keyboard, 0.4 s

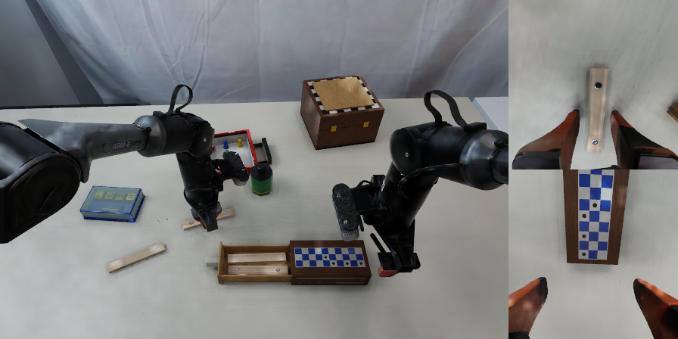R 194 504 294, 0 100 0, 0 0 100, 91. L -113 574 405, 0 100 -1, 33 -1 -94, 33. Camera 592, -2 73 68, 100 3 0

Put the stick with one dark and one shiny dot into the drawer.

L> a1
